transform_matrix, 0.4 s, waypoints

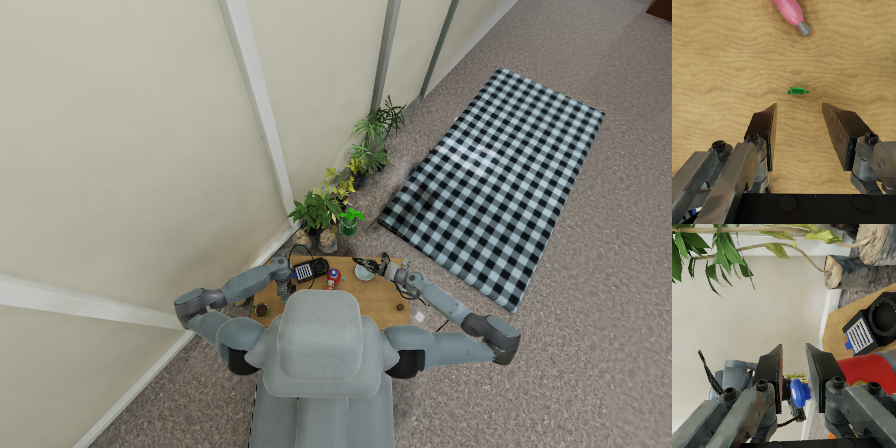R 384 -119 344, 41 87 -28, -9 -27 -96, 20. L 239 199 133, -25 -3 -97, -11 99 0, 36. Camera -4 -20 1557, 42 -1 -91, 2 -100 2
right matrix: 0.908 -0.089 0.410 0.384 -0.418 -0.269 0.868 -0.119 0.032 -0.959 -0.281 0.344; gripper: 0.020
left matrix: -0.961 -0.111 -0.255 0.239 -0.107 0.994 -0.029 0.199 0.256 -0.001 -0.967 0.133; gripper: 0.036

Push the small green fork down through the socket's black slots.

right matrix: 0.907 -0.088 0.411 0.385 -0.419 -0.263 0.869 -0.118 0.032 -0.961 -0.276 0.347
left matrix: -0.962 -0.092 -0.257 0.227 -0.087 0.996 -0.029 0.199 0.259 -0.006 -0.966 0.093; gripper: 0.037
